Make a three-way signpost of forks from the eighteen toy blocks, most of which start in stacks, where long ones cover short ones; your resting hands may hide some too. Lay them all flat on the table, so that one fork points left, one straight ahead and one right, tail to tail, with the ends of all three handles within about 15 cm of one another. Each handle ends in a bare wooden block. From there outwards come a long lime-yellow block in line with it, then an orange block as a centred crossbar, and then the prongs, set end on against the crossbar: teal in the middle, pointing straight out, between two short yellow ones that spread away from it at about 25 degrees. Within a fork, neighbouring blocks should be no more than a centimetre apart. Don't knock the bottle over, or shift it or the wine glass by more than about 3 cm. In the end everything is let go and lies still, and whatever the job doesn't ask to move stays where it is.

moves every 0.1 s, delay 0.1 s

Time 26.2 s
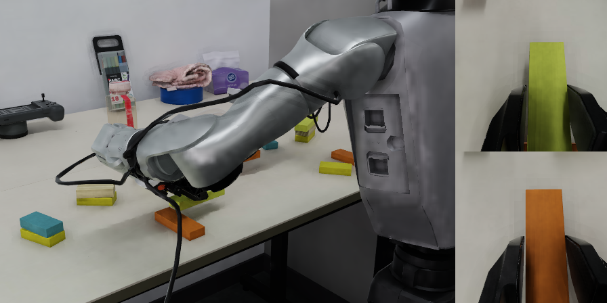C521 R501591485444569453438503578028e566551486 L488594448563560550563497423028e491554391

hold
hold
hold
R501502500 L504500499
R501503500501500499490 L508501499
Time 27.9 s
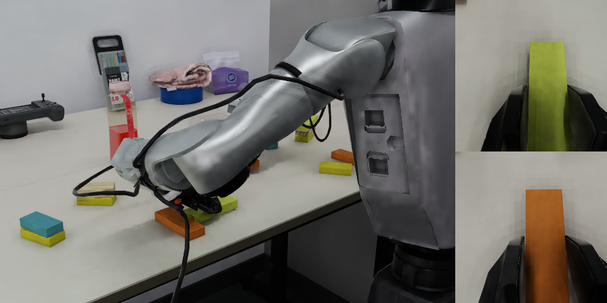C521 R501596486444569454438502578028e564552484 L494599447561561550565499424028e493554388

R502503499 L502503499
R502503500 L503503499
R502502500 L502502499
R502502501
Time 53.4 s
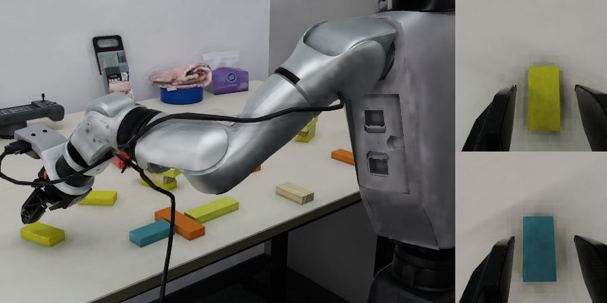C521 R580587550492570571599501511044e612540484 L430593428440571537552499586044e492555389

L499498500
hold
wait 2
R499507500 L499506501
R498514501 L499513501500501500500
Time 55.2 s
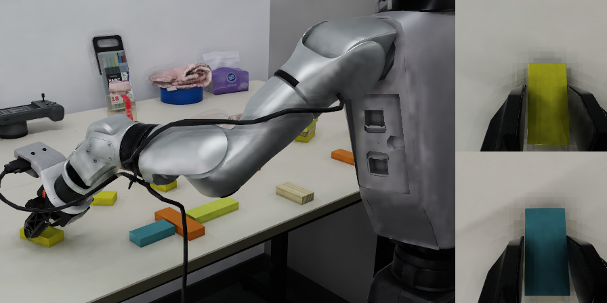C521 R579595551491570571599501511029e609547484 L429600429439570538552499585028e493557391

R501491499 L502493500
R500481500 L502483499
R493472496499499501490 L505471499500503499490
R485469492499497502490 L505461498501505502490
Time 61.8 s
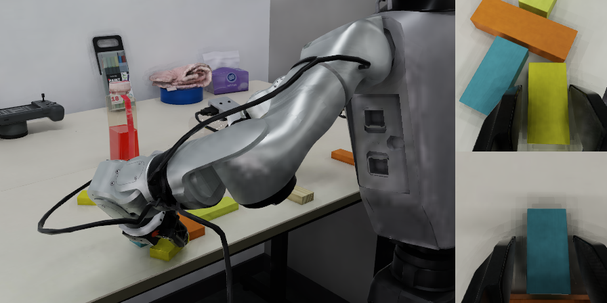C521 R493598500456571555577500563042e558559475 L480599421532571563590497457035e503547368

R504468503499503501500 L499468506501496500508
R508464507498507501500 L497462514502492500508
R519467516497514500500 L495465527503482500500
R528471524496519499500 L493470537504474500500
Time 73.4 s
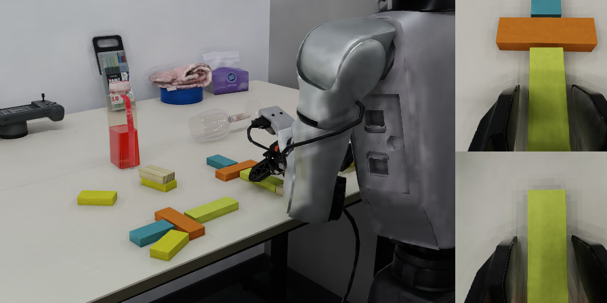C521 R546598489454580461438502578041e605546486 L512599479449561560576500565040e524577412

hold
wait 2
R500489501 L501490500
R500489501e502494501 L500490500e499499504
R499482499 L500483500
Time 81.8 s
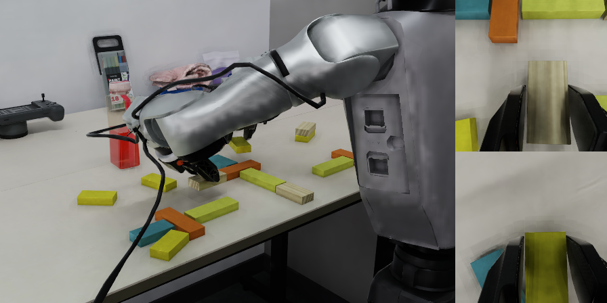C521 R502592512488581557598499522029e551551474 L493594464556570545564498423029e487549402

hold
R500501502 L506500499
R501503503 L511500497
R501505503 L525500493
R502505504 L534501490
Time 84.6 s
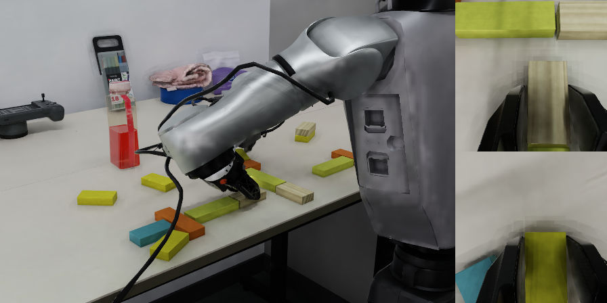C521 R502598513488581557598500521041e550551473 L509600459556569545564498423042e489552395

hold
hold
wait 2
R500490500 L500490500
R500480500 L500480500
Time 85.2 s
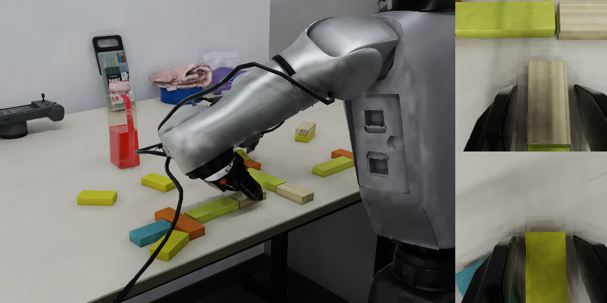C521 R502597513489581557598499521042e550551473 L509600459556570545564498423042e489551394

R502470501500501500500 L497469502500496500500
R506466503499503501500 L493462505500491500500
R513472509500506501500 L485468508500481500500
R519480514501509502500 L479474511499473501500
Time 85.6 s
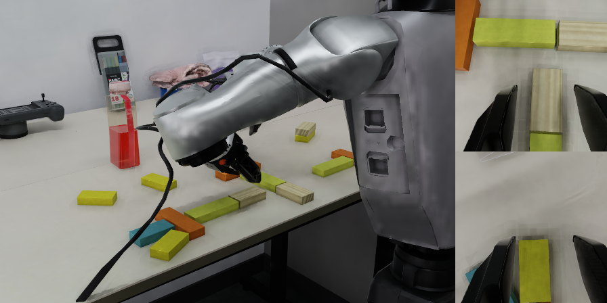C521 R504586516491580560599498517042e553551476 L507589460551570550571498430042e487547393

R526491519502512501500 L472485513498465501500
R529495522503514502500 L467493513496460502500
R531497524503516502500 L464497514495458502500
R531497525504516502500 L464499511492458502500
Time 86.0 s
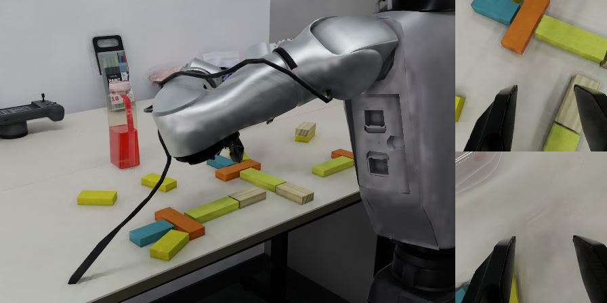C521 R515585524501578563600498501042e557553479 L497587466522573564595498469042e488548397

R532497526504516501500 L462498510489457501500
R533498526504516501500 L461499508486457500500e515528553
R533498526504516500500 L462501505483458497500
R533498526504517500500e506501503 L463504503481458495500
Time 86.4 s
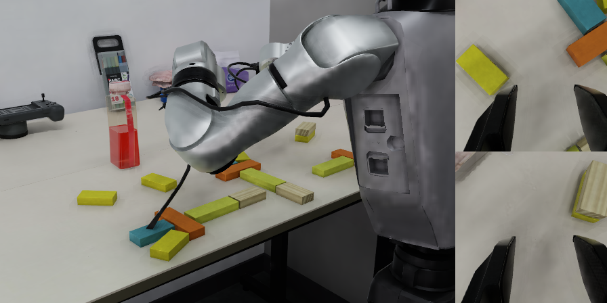C521 R527584533513574566598499482042e561554481 L484586472488582557597498522042e491555411

R534500526504517500500e504499503 L465509503481459491500
R534500526504516499500 L469515505482459489500e499472536
R529504522503513499500 L475518504484466489500
R525506518502512499500 L478516503487471490500
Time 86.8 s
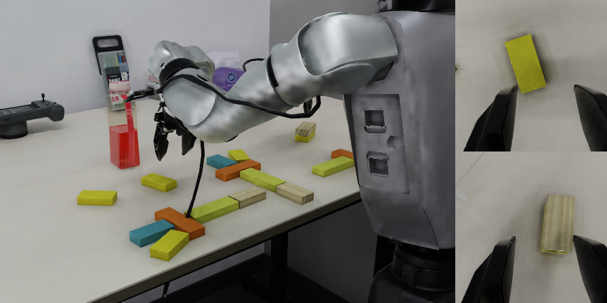C521 R539585541527571565593498464042e563554483 L473589474477593530576498565042e493549425

R516505513502508500500 L485512501491481493500
R511503509502505500500 L488508498493487496500
R506500505501503500500 L493504498496494499500
R503498503 L496501499
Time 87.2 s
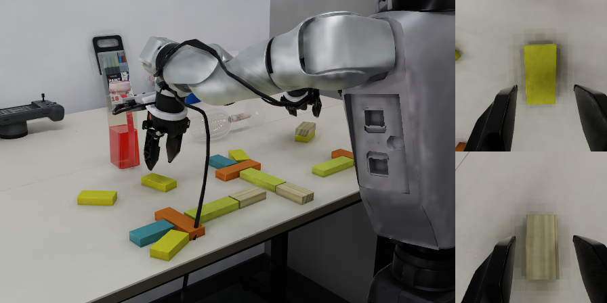C521 R543587544532570564590499457042e563553484 L469593474481597517561499579042e494541433

R502498502 L498498501
R501497503 L498496503
R500497503 L499496502
R500498502 L498495503
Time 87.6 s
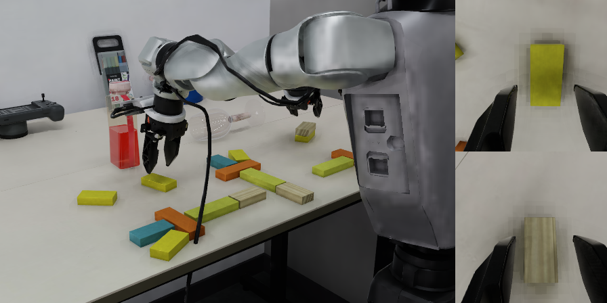C521 R543587544532570564590499456042e563552484 L469594474481597516561499579042e494540434

L499495504
L499498501
L500500500
hold
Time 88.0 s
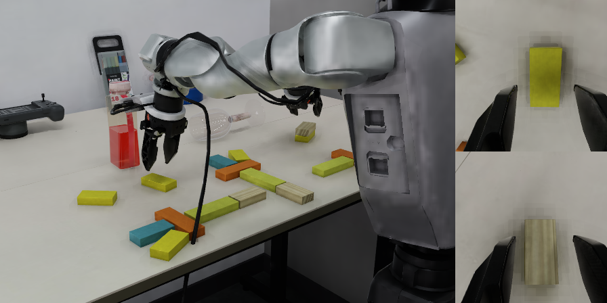C521 R543586545532570564590499456042e563552484 L468593474479596517562499579042e494539434

hold
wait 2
R499506497 L500507500
R497513495 L500513500
R496519494 L498519499
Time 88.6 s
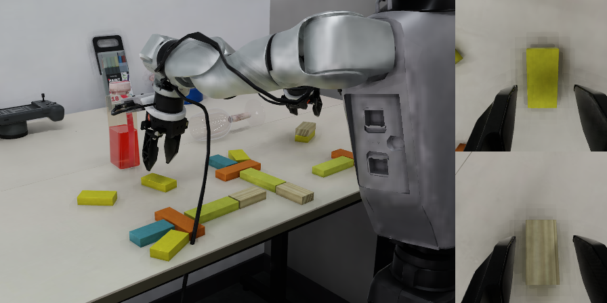C521 R543587544532570564590500456042e562552483 L469595475480596517562499579042e495540435

R497523494 L498520500
R499520496 L497516498
R500515497 L497510499
R500507498 L497504500
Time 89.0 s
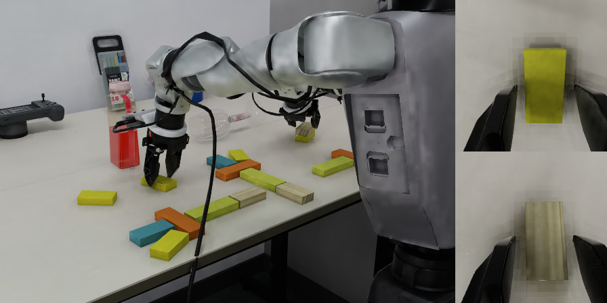C521 R543594543532570563589499455042e561553482 L469601474480597517561499579042e497539437

R498503499 L498501501
R498501499501499500460 L497499500500500501460
R499502498500499499460 L498499500500500501460
R498501498500499500471 L499498501500500501472
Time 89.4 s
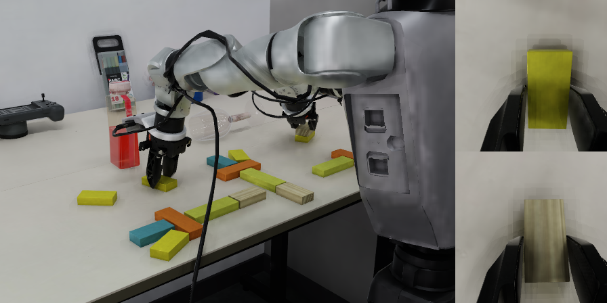C521 R542594543532570564590500455030e561553482 L469602475480597517561498579028e498539438

R499502498500499499471 L499498500500500501472
R499502498500499499471 L499499500500500501472
R500491499 L499489501
R500481499 L500480500
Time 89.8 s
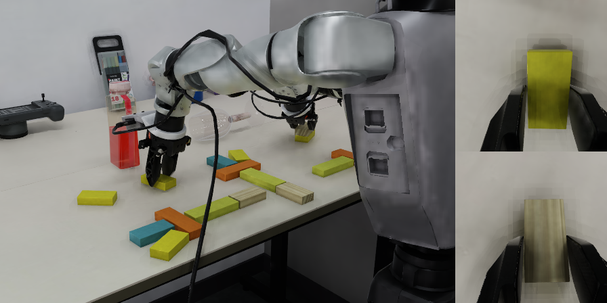C521 R542594543533569564590499456030e562554482 L468600475478596517562500579028e497539437

R499472497500495501490 L501471497500503499490
R498469495501491501490 L503466497501508498490
R495478490502480501490 L503471493501517498490
R493488485504471500490 L502478488501524498490
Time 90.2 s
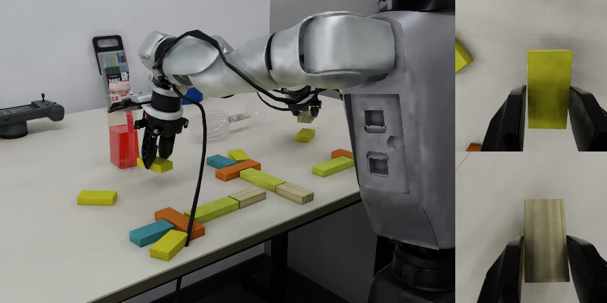C521 R542585542526568569594498466030e568558482 L467590472480596517568501574029e493538432

R492494479505462500490e537528489 L501487484501531499490
R488493476506457502490e540522489 L501497479499536500490
R489492476506455504490 L501502476498538501490
R491492476505455504490 L501504475497538501490
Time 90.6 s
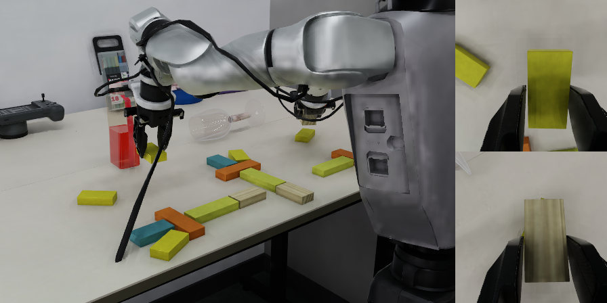C521 R540585534491563577599498513030e582564479 L466586467490596526591498542029e487535423

R488495472503454504490 L502505476498538500490
R488497470501454503490 L502504478499539500490
R490498469500454503490 L501503479499539500490
R493498470499455503490 L500502479500539500490
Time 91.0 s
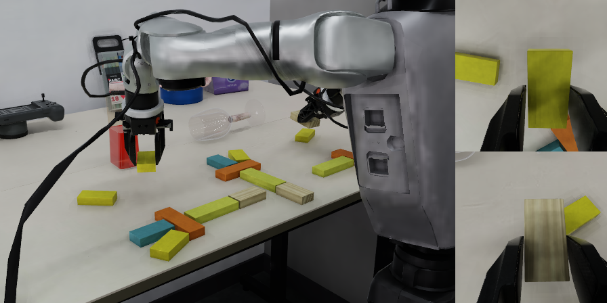C521 R537584523448560560576500565030e599561480 L466586457502596526600498498029e484530412

R495497472499457502490 L499501479500539500490
R495496474499457501490 L498500480501539500490
R496497475499457500490 L498501480501538500490
R499499476499458498490 L497502479501538501490
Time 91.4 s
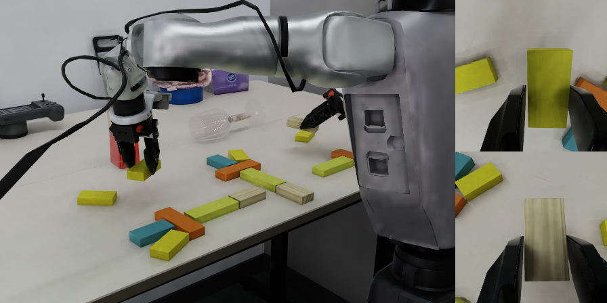C521 R534584511424561522530503595030e608552482 L466587450516596522588496452029e483528404

R499504477500458497490 L495506478501537501490
R501510477501458496490 L495510478501537501490
R503512479502458495490 L494508477501536500490
R504509479502459494490 L494505478502535500490
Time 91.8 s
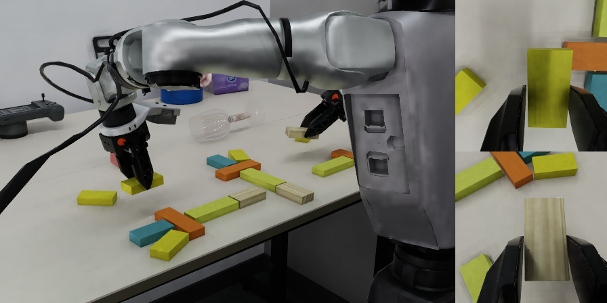C521 R533586500425563479476503597030e605548486 L465590442525596513557496418029e483530402

R504509483502466495490 L495504482502529500490
R505511487502473495490 L496506484502524501490
R504512493502483497490 L496507490502515500490
R503511498501490499490 L497508493502509500490
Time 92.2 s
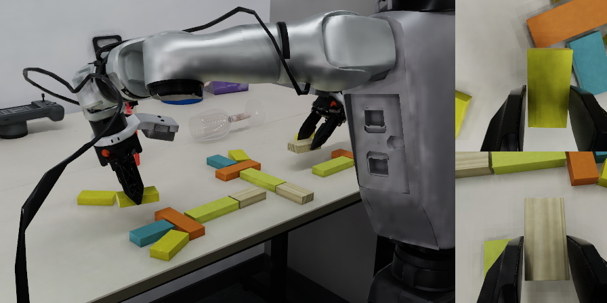C521 R534590493443568455441503580030e598549488 L465593436528596504527496404029e483533403

R501505502501496500490 L497505497502503500490
R500499505 L497501499
R499496505 L498500501
R499496505499502502490 L498500501
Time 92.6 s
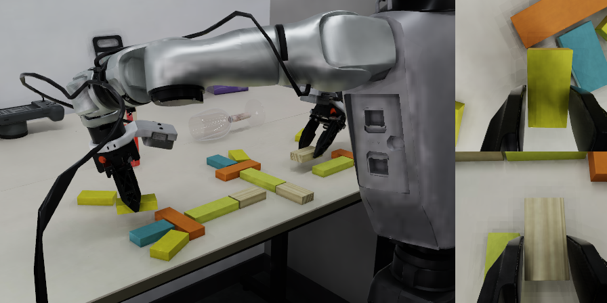C521 R535592492446570452436504577030e596550489 L464594435528596503523496403029e483534404

R498495505499503502490
R498495505500503502490 L498500501
R498495504500502502490
R499497503
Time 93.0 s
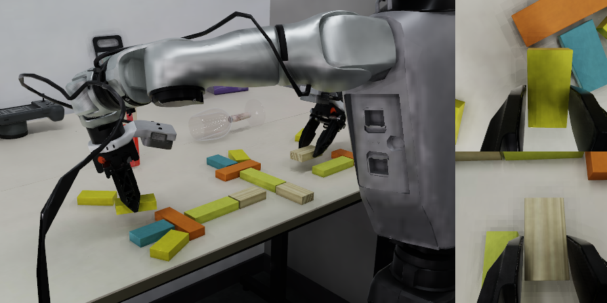C521 R535592493445569453437503578030e596550489 L464594435528596504524497403029e483534404

R500499502
hold
hold
hold
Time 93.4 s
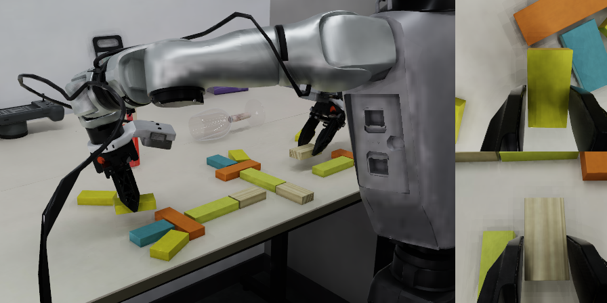C521 R535591493444569454438503578030e596550489 L464594435528596504525497403029e483534404

hold
hold
R500500495 L499502500
R499500490 L498505500500500502490
R497500478 L497506500
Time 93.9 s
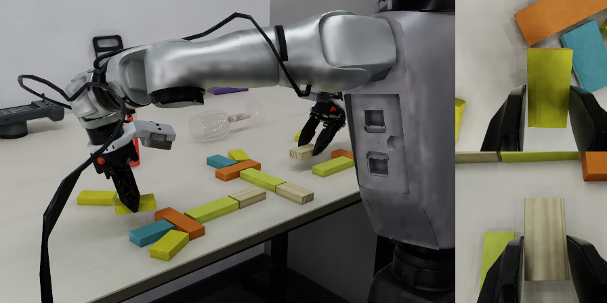C521 R535591492444569453438503578030e597550488 L464594435528596505525498403029e483535404

R495501470 L496507498499499503490
R495503467 L496508497498499502490
R496505469 L496508497498499502490
R498507478 L497510497
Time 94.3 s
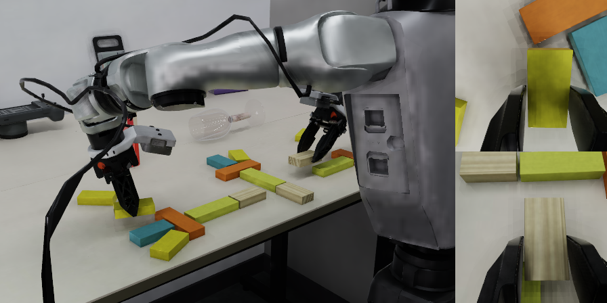C521 R533592482444568454438503579030e600550487 L463597436526596506526499403029e483536405

R499508485 L498511496
R500512493 L500510496
R500515495 L500509496
R501514499 L501507496
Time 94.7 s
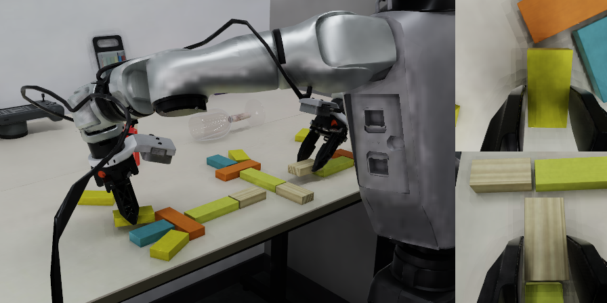C521 R532595478443568453438503579030e600552486 L463600436526596506526499404029e484538406

R503512501 L501506496
R503508501 L501504496
R502505499 L500503496
R501503498 L499501496
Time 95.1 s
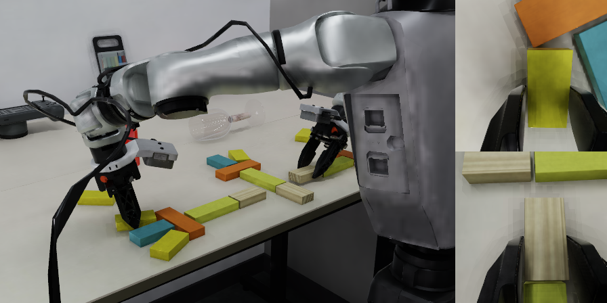C521 R533597479443568453439503579030e600553486 L464601436526596506526499403029e484538406

R501503498 L499501495
R501503498 L499501495
R500503498 L499501496
R500502499 L499501497
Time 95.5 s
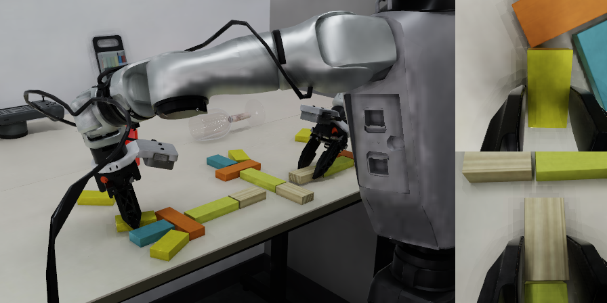C521 R533598479444568453438503579030e600553486 L464601436525597505526499403029e484538406

L499500498
hold
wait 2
R500500500500500500516 L500500500500500500515
R500500500500500500516 L500500500500500500515
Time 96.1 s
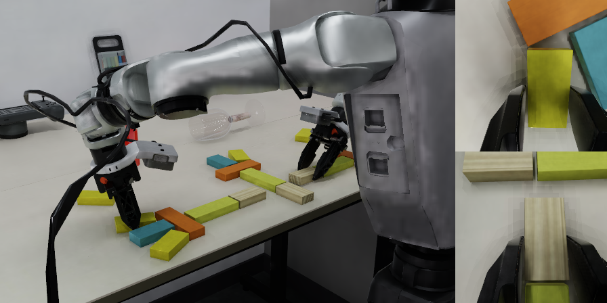C521 R533598478444568453438503578031e600553485 L463602435525597505526498403030e484538406

R500500500500500500512 L500500500500500500512
hold
hold
hold
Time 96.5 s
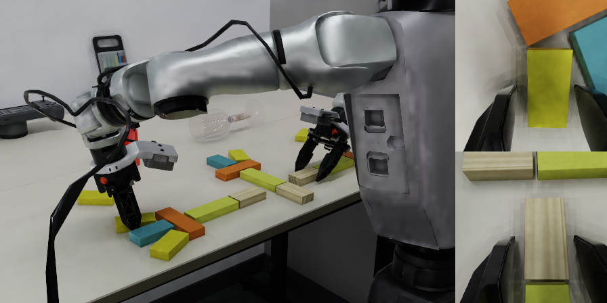C521 R533598478444568453438503578043e600552486 L463602435525597505526498403043e484537405

hold
R500490500 L500490500
R500480500 L500480500
R500468503501502501532 L500470503501496499500
R499463506500504501532 L501466507502492498500
R499467512500507500519 L500470512503483496500
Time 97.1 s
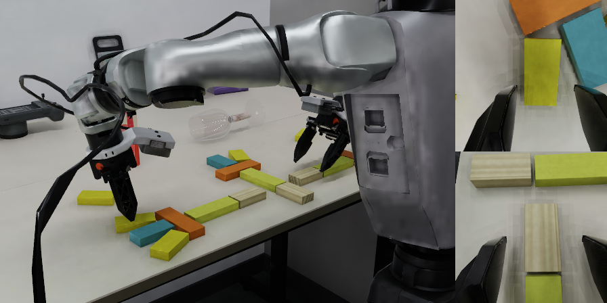C521 R534590480444570456440502580072e601549487 L462593434524597505531497405043e483533402

R499473518500510500500 L498475514504475494500
R501484525500514499500 L495485516505466493500
R502491530501516499500 L493492518507461493500
R501495534501518499500 L492496519508458493500
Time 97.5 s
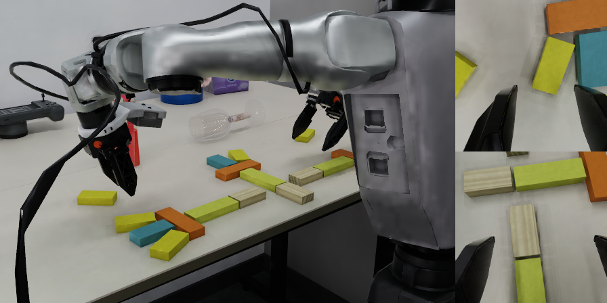C521 R534584487439571464452503587075e603545488 L460587438526595517563497423043e483530400

R502496536501518498500 L491497519509458494500
R502497536501518498500 L491498517508457495500
R503497536501518498500 L491498516509457496500
R503497535501518498500 L491498516509458497500
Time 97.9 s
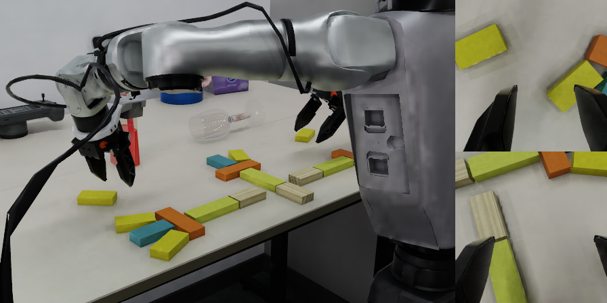C521 R534584499436574478471503596075e602544488 L456587443515591538594499465043e484529398

R502497535501518499500 L492498516510458497500
R502497535501518499500 L491498516510458499500
R503497535501518498500 L491497516510458500500
R503497535500518498500 L491496517510459501500
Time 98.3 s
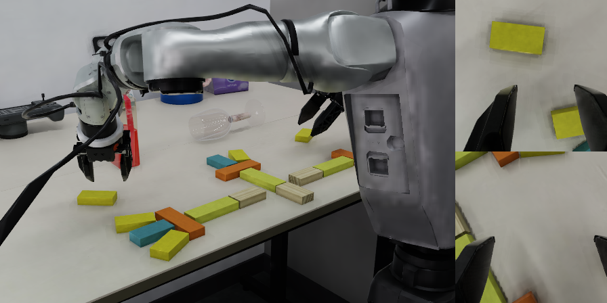C521 R535585511435576493492502600075e600544489 L452588447491587549599500517043e484530396

R503497535500519498500 L492495517510459502500
R504498535500519498500 L493495519510460503500
R505498535500518498500 L493493519510459504500
R505500536500518498500 L491495518510459505500e502532512
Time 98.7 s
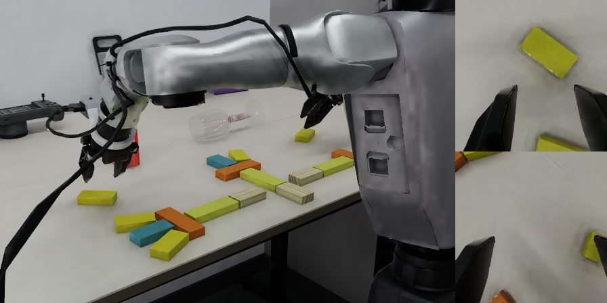C521 R535584523437577506513504599075e596544491 L448588451462582544578502563043e484535398

R506503536501518497500 L490497517509458506500e504538518
R507509535501518496500 L487497516509458508500
R508512534500518496500 L483497513508458510500
R508512530500515497500 L486503507505464508500
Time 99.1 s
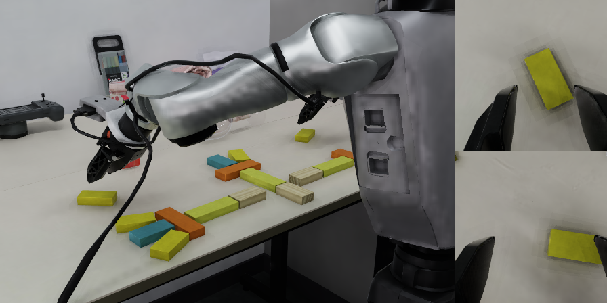C521 R536587534442580517533504594075e589544492 L446591457439575525539501592043e486546405

R508509526501512497500 L487503504503470508500
R506505519501508498500 L489498502502479506500e511516523
R504503513501505498500 L493498502501487505500e510513517
R503501508501502498500 L494495501501494503500
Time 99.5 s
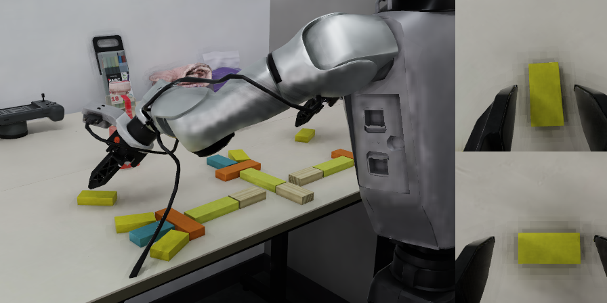C521 R538590541446581524545503589075e583543493 L443593459430571508512501599043e489552414

R501499504 L495494500501497503500
R501497503 L499495503
R499496502 L500496504
R500496502 L501496505
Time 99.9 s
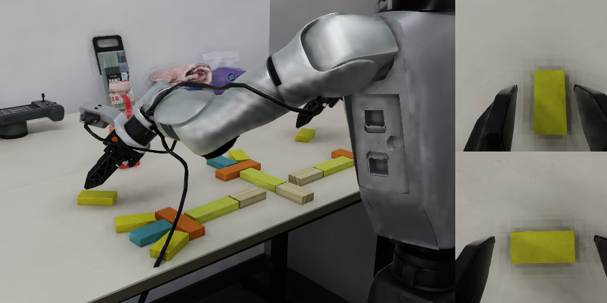C521 R538591542447581524545503589075e582543493 L442593457429570505508502600043e490553415

R499496502 L501497505
R500497502 L501497504
R501498502 L501498503
L501499502
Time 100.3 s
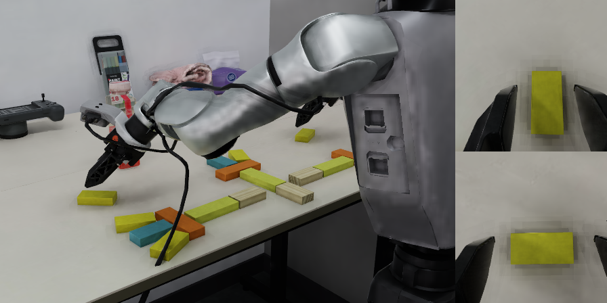C521 R538590542447581524545502589075e582543493 L442592458429570506509501600043e490553415

hold
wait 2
R501506499 L495507501
R503513498 L489513501
R504519497500499501500 L487519500
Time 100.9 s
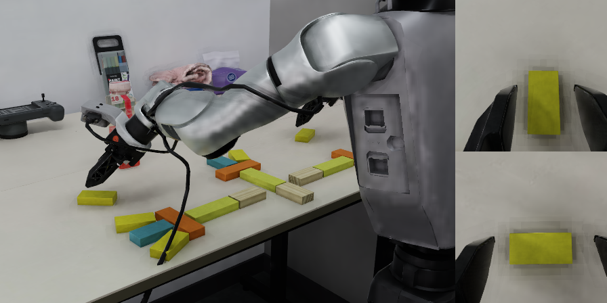C521 R539592542448581525544501590075e582544493 L441594459429570507509500600043e491553416

R503522496 L488520499
R500518497 L492516499
R500513498 L495510498
R500508499 L497504499
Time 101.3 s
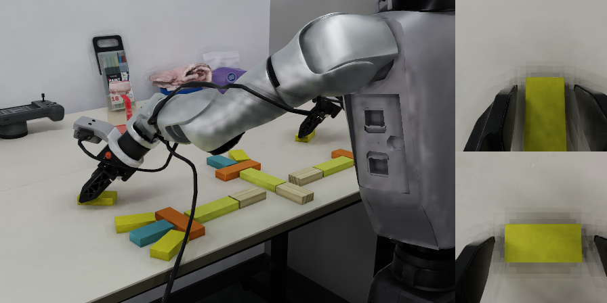C521 R539597541446581524543502590075e582546492 L438600459429570506508500600043e492553420

R501505499 L498501500
R501505498499500499460 L499500500499501500460
R500503498500500500460 L499499501499501500460
R501503498500500500460 L499499501499501500471
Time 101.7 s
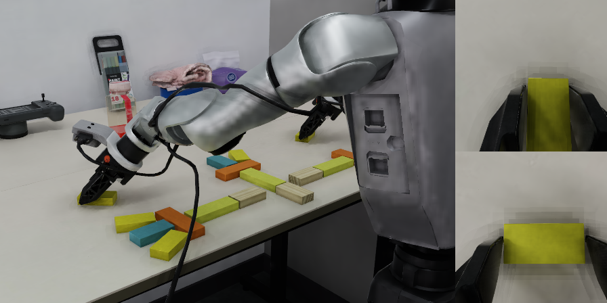C521 R539598542446581525543501590059e582546492 L438601458429570506508500600029e492554420

R500503498499500500460 L499499501499501501472
R502503498499501499460 L500500501500501500472
R502503499499501499460
R501492498 L500489500
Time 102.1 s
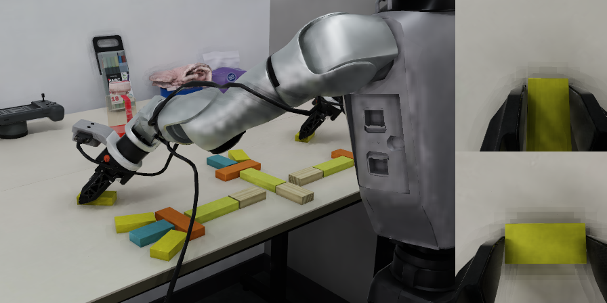C521 R539598542446581525543501590059e582546492 L438601459429570506509501600029e492553420

R501483499 L500479500
R501471496 L506470505500501500490
R502464495 L511466509501502500490
R506469490 L522470518501506500490
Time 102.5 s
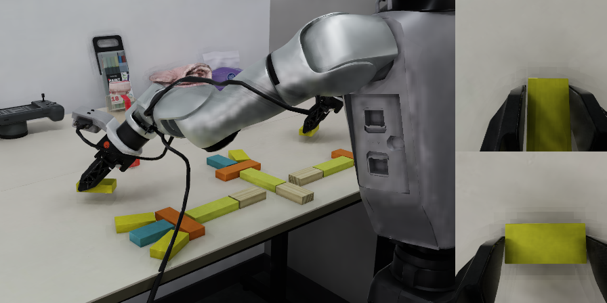C521 R541590541448582525544500590059e587544492 L439592460429570506510502599029e491552419

R511482484 L531476524501508499490
R515490479 L542487531501510499490e510512510
R516490478501499503490 L548493535502512499490e515516514
R516493478501499504490 L547495534501512501490
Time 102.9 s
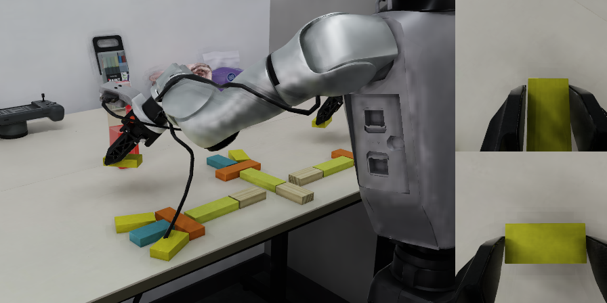C521 R550589534450583524545501589059e598543490 L454587471431571517524500597029e493553421

R515494479501499504490 L544495531501510502490
R515498481502499504490 L545505532500511501490
R515501482502500504490 L545512533500511501490
R511499486503500505490e521505484 L537514527500509501490
